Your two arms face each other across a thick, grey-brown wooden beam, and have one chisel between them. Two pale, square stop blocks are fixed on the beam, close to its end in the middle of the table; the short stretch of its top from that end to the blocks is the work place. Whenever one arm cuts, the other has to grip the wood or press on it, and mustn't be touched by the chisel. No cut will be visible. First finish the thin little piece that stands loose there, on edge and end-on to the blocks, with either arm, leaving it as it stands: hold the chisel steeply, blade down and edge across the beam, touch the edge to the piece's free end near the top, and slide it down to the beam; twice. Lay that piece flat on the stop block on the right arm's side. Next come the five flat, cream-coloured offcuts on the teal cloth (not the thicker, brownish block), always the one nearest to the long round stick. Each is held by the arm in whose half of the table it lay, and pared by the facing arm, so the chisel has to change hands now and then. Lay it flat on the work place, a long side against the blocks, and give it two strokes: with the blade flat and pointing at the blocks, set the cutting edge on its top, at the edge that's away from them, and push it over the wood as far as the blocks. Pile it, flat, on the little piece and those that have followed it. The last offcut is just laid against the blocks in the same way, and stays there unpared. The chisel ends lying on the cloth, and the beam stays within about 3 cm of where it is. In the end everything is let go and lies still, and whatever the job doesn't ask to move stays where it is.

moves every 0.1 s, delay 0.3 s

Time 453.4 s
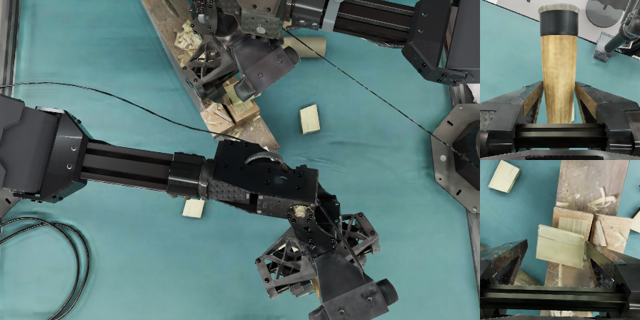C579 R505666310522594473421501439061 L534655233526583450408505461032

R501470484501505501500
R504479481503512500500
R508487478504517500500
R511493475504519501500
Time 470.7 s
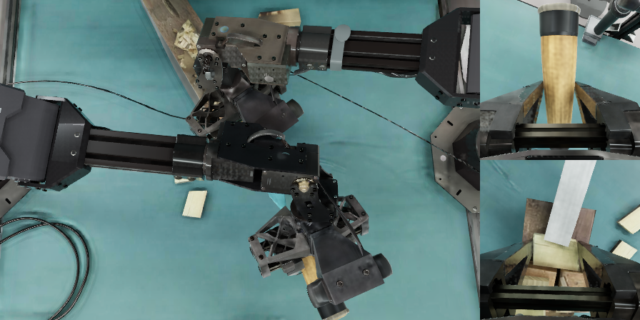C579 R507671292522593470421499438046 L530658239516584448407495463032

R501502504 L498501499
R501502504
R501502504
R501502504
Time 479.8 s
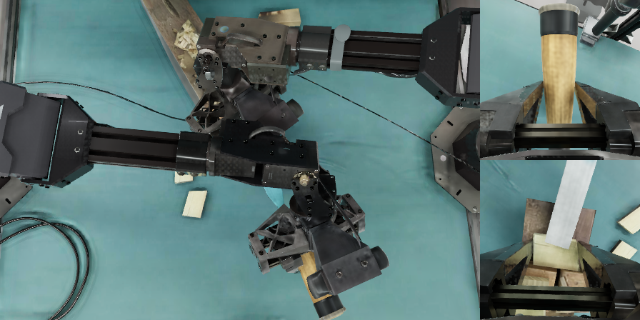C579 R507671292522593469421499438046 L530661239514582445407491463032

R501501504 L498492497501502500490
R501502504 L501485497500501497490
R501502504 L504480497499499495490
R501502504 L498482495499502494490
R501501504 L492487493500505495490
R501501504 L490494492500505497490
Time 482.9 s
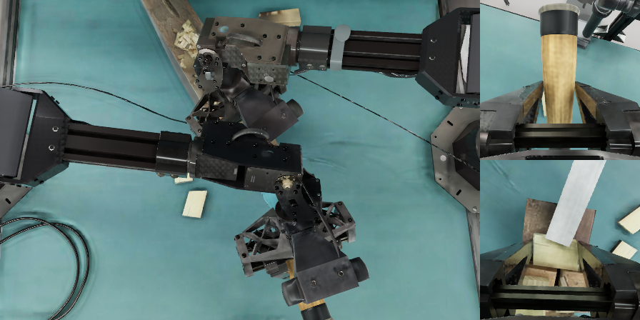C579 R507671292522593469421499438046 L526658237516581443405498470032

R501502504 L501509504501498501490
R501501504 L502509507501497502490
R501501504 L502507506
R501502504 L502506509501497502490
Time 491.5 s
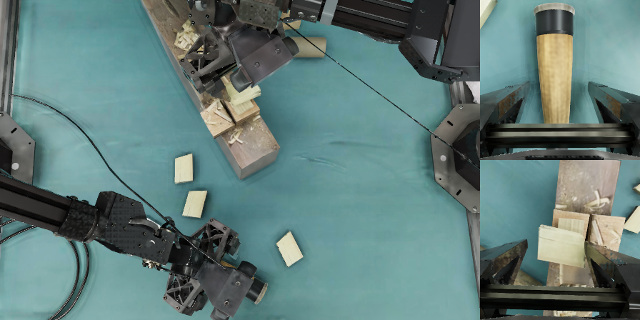C579 R505662309523592469419501442061 L497697234540589477448501414062

R501459485499496502500 L495463520497487503500
R505456481499495501500 L493474531498485505500
R506456478500494502500 L493483535499485505500
R509457472500493502500 L491489539500486505500
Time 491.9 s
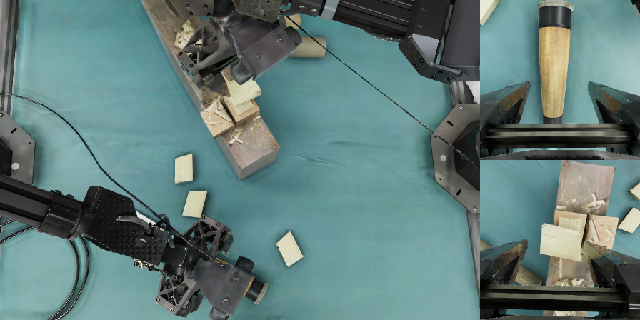C579 R506656309524592469420500441061 L494689236537590478454497411062

R512457465501491503500 L490491542502487505500
R514457460501490503500 L489492545502487505500
R511465466500491503500 L493492535502490503500
R512471464500491502500 L491492535502490504500
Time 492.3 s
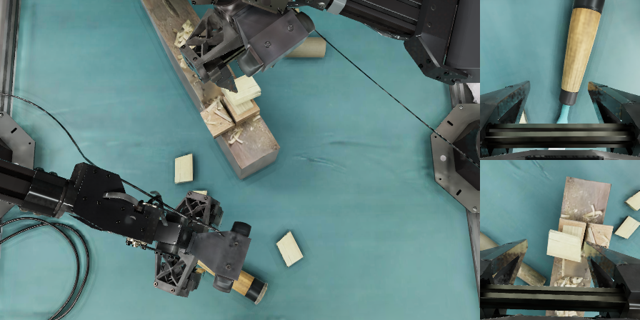C579 R509646307526591469421502438061 L491685246534593483469494405062

R514474460500491502500 L488492537503490505500
R516473454501490503500 L486492543503489505500
R513479460501491502500 L490493534502491503500
R511486459501492502500 L487494533502490504500
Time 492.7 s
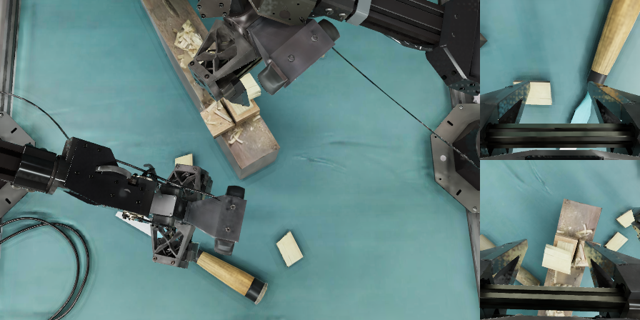C579 R512637299527592472426501433061 L488684258530595490481495402062

R509491456501492502500 L482495535502489506500
R509493449501491503500 L478495541503487508500
R508492458501492503500 L485495531502490505500
R505498459501493503500 L489503520501493503500
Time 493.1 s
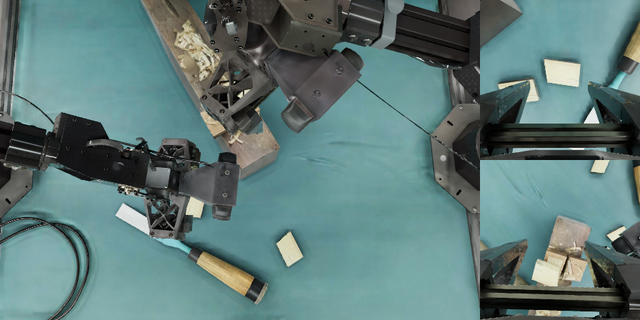C579 R516634289528593475431502428061 L483683269525597495492497400062

R502504457500494504500 L491511513501495502500
R501509452500494504500 L492517513501495503500
R503503460500494504500 L494513511501496502500
R501505463500494504500 L496508508500497502500
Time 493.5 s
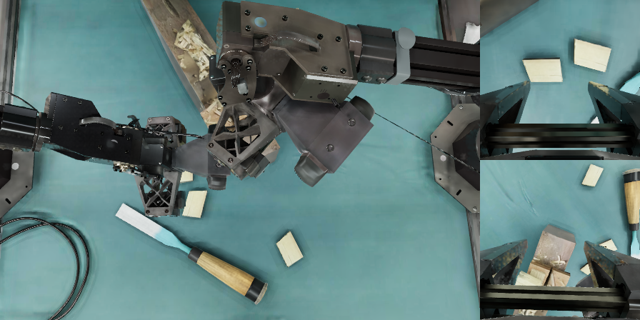C579 R516635278528594479435502424061 L478683277519598499502499400062

R498510462500495505500 L497504506
R496516458500495506500 L498504505
R499510464499495504500 L498504505
R497512466499495504500 L498504505
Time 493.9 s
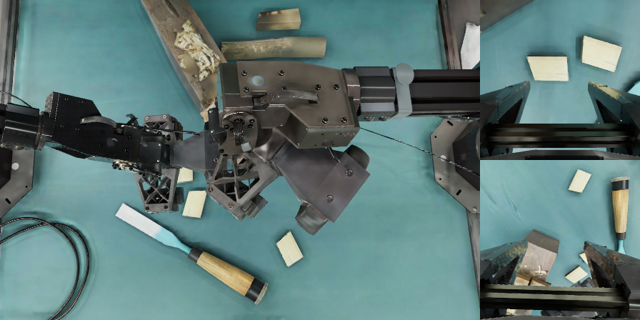C579 R515639269526595481438501421061 L477686279519598500504500400062

R494518465499496505500 L498503504
R492525460499496505500 L498501502
R497518466499496503500
R497519467499495503500
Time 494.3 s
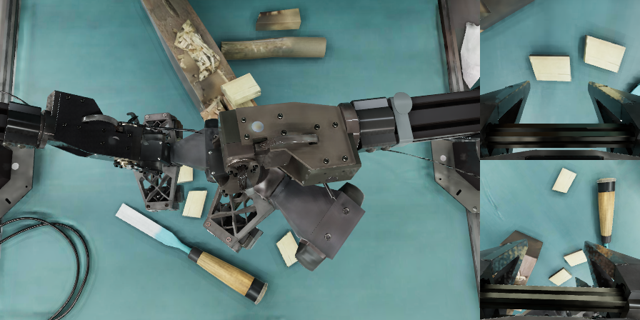C579 R512645260520596482441497420061 L476687280518598501505500400062

R493523468499496505500
R491529464499495506500
R496519469499495504500
R496520471499495504500
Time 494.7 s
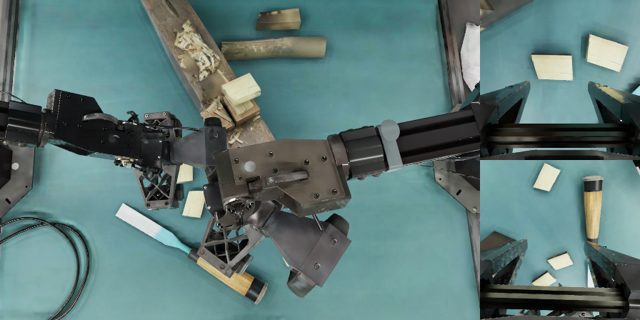C579 R509653252515597482442494418061 L476687281517599501505500400062

R492525471499495506500
R490531468498494507500
R496520472498494505500
R496522475499495504500
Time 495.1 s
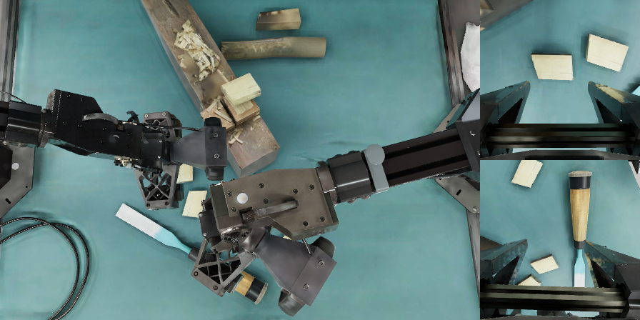C579 R505660247510598482444491417061 L476687281517599501505500400062

R495523477499495505500
R495526477499494505500
R497522477498494505500
R500513479498495503500
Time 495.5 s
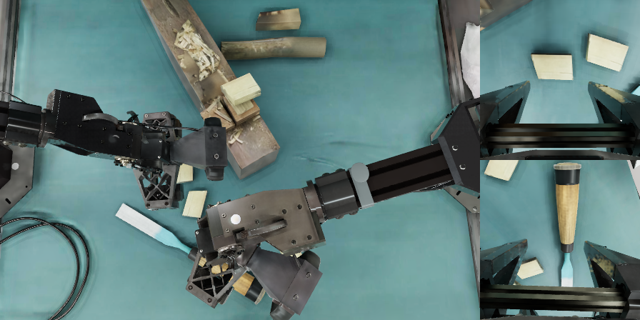C579 R501670242504598482447487416061 L476687281517599501505500400062

R503510482499496502500
R504509483499497501500
R505510483499496501500
R505507483499496500500
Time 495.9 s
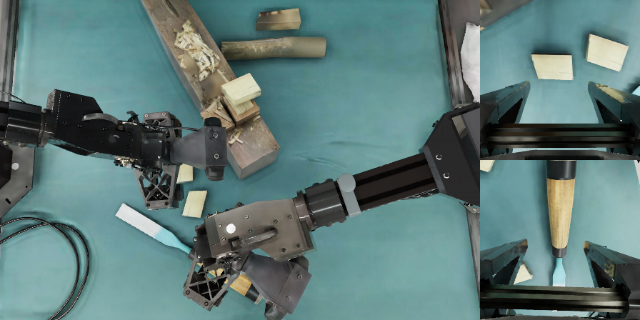C579 R497679240499598481450483415061 L476687281517599501505500400062

R506506483499496500500
R506505483499497501500
R506506483499497501500
R506506483499497500500
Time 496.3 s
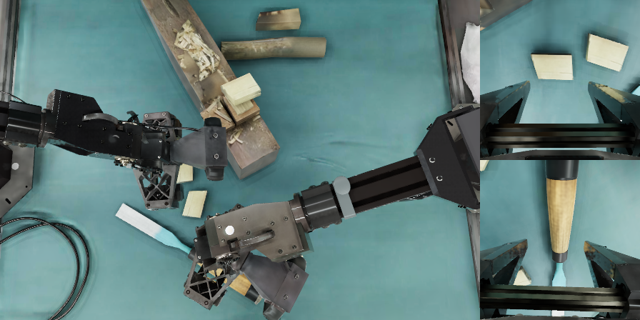C579 R497683240498598482451483415061 L476687281517599501505500400062

R506503483499496500500
R506499484499496500500
R506498484498497500500
R507498484499497500500
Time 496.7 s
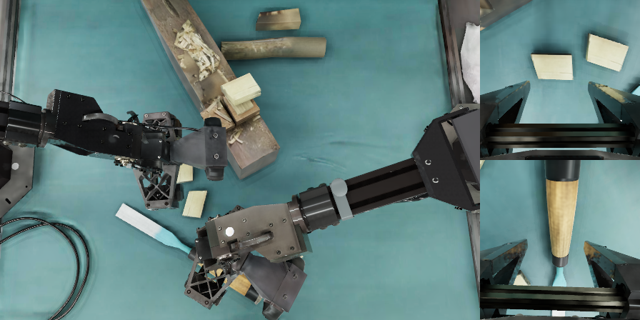C579 R496686240498598482451483415061 L476687281517599501505500400062

R506498484499497500500
R506497484499497500500
R505497486
R503497492
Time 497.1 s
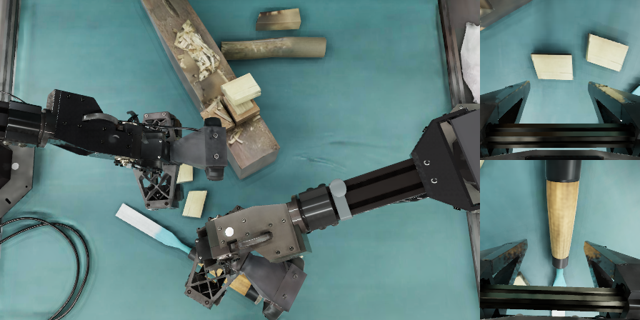C579 R496686239498598481451483414061 L476687281517599501505500400062

R501497497
R500497500
R500497500
R500498500
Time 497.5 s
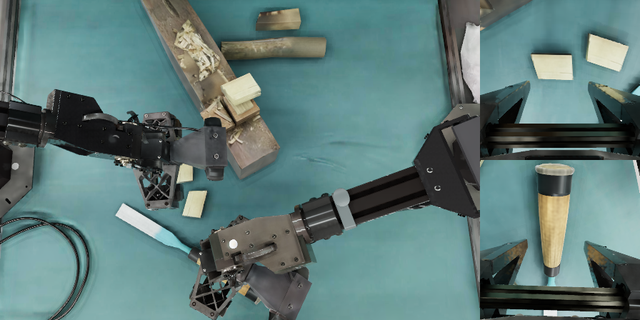C579 R498686236499598481453482413061 L476687281517599501505500400062

hold
hold
hold
R499498500
hold
R499498500
R499498501
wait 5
R499508500500500500492 L504509504500496500500
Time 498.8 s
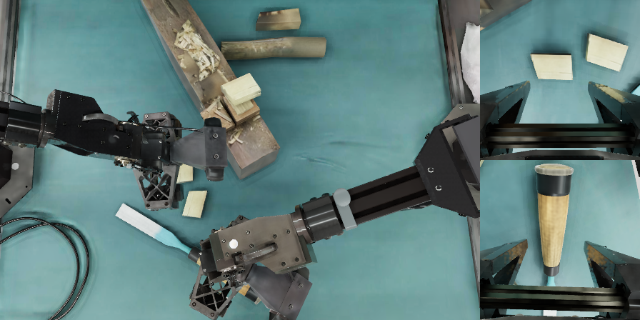C579 R498686236498598481454482413061 L476687280517599501505500400062

R497516499500501500492 L505517508501492500500
R497516499500501499495 L505517507501493500500
R499521500 L504515506500496500500
R501524500 L502514505500497500500
R500523500 L501513505
R501522501 L500512504
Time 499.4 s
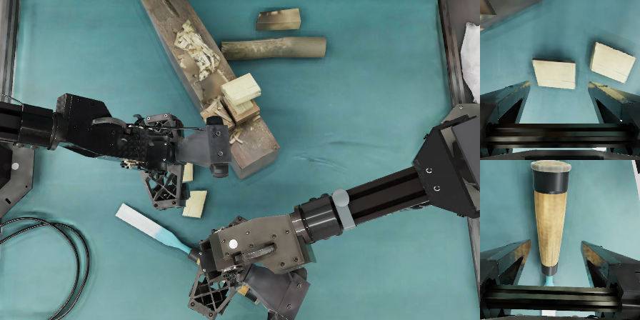C579 R497687235497598480453481414054 L477691281517598502511500401062

R502521501 L499510504
R502520501 L499509504
R502518501 L499507503
R502516501 L499508503
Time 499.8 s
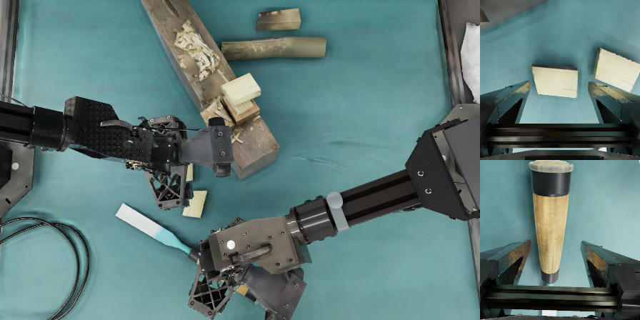C579 R497691235497598480453481414054 L478695282518598502513500401062

R502513501 L498509503
R502512501 L498507503
R502511501 L499504503
R502511501 L499503503
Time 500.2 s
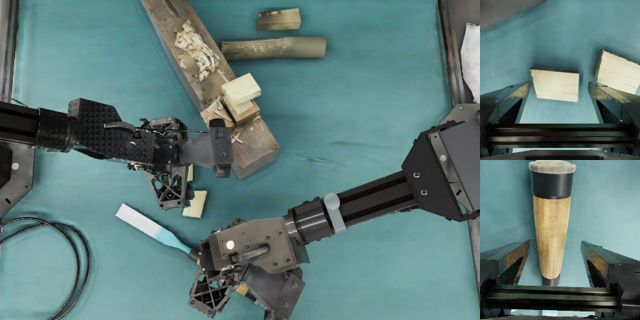C579 R496693235497598480453481414054 L478697282518598502513500401062

R502509501 L499502503
R501505501 L499502503
R500503500 L499502503
R500501500 L499501502
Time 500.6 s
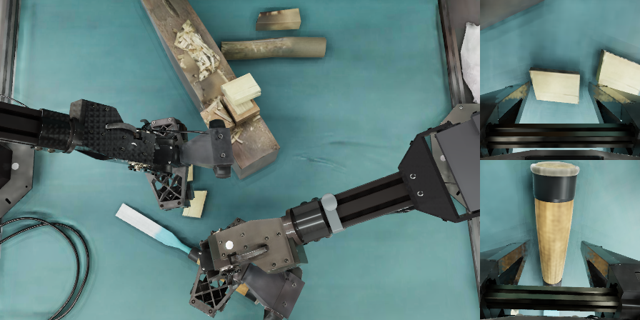C579 R497695235498598480453482414054 L478698282518598502513500401062

hold
hold
hold
R500499500500500500460 L500500500500500500460
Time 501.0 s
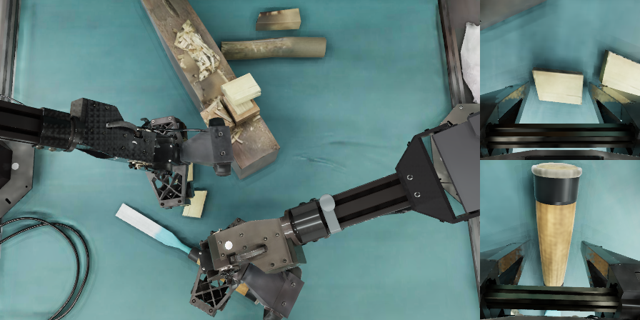C579 R497696235499598481453482414054 L478698283518598502514500401062

R500499501500500500460 L500500500500500500460
R500499501500501501460 L500500500500500500460
R500499501500501501469 L500500500500500500460
R501499500500500500469 L500500500500500500460
R500499501500500500469 L500500500500500500460
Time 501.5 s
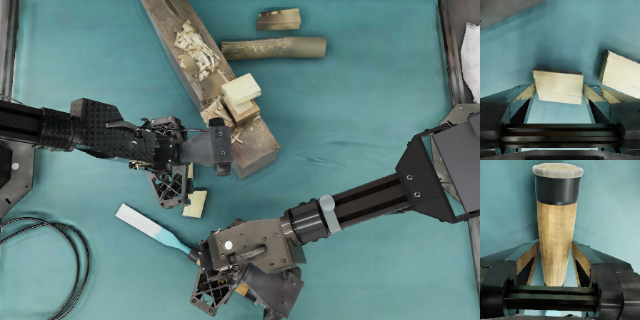C579 R497696235499598481453482414032 L478698283517598502514500401048

R500488501 L500488500
R500476500 L500476500
R514464503499501498490 L506461499498494500490
R525453504499502498490 L516450497497488499490
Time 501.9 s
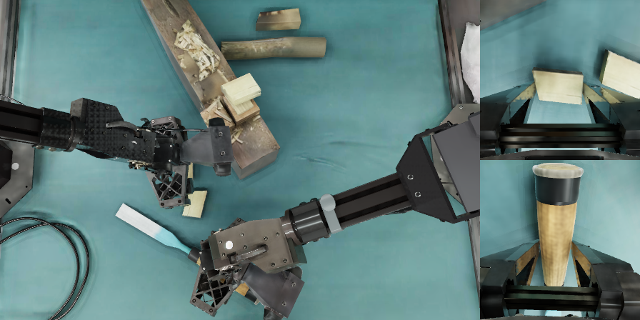C579 R497696235499598480453482414032 L478698283517598502514500401048

R532455503497502497490 L518455497497485499490
R535463500496502497490 L517463498497486499490
R536471499496503496490 L515469497497487499490
R524479498497502498490 L513476498498492498490
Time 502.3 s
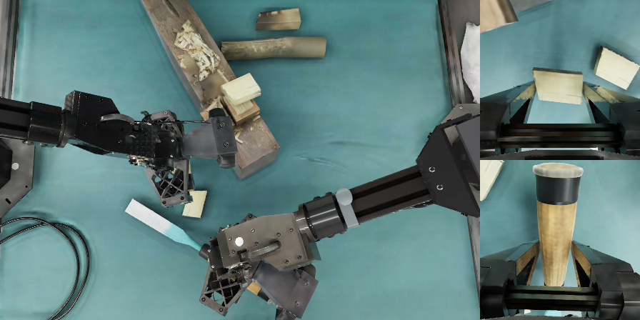C579 R502690237503598481452485414032 L478691283513599502521500402048

R525479494496502499490 L512478499498491498490
R530478491495503498490 L513478499498489498490
R535473488494504498490 L513477499498487499490
R525480489496502499490 L511482499499492499490
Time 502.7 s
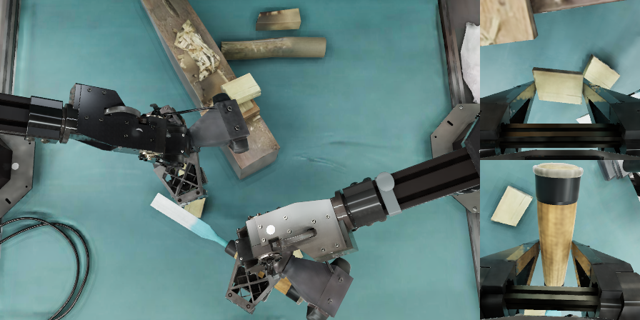C579 R515681238508597478448485416032 L481682282510599502538498407048

R524479488496503499490 L510483500499492499490
R527477487495505499490 L511484501498489500490
R532472484493506499490 L512483501498487501490
R523479487495503500490 L509487501499491500490
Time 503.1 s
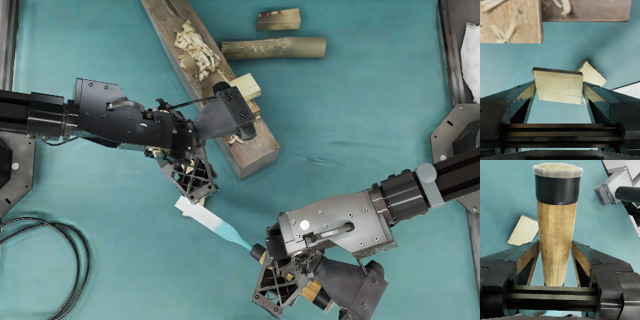C579 R525675236509596473445482419032 L483677282510600501550496413048

R520478487496506500490 L509487501499492500490
R523475486496509500490 L510485502500489500490
R527469483495511500490 L511484502499487501490
R524466485497515502490 L512482504500484501490
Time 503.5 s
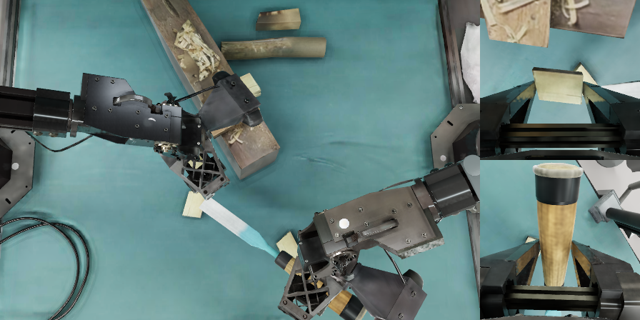C579 R534668233509594467440479423032 L485674282507600501561496421048

R521465488499518503490 L512482505500481502490
R510471498501520504490 L513481506501480502490
R502478506502520505490 L513481507501480501490
R493495515502515504490 L512482507502480501490
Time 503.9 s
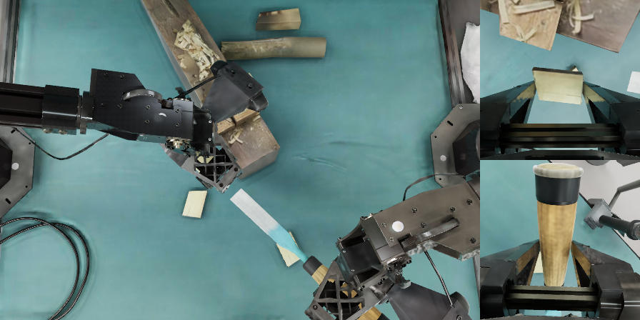C579 R541659229505593463429477433032 L487671283505600501573498431048

R488507519502509503490 L512483508502480501490
R490509514501504501490 L512483509502480501490
R492505508 L511484508502480501490
R496502501 L511485508503479501490
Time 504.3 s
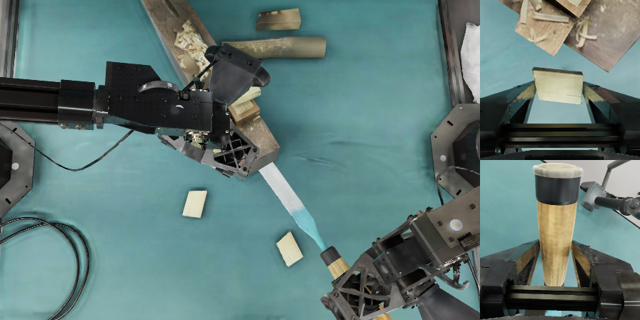C579 R544652231492594466417474450032 L490667285500600503588501453048

R497501498 L511486509503479501490
R498500498 L511487508504480501490
R498500498 L512487509504480500490
R497500498 L512488508504480499490
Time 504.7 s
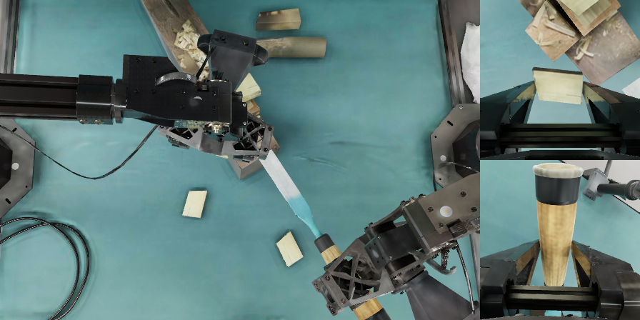C579 R541654235490594467415474453032 L493663287496600505598505478048

R498501498 L513489507504480499490
R498501499 L513490507504479499490
L513491506505479499490
L513493505505480498490
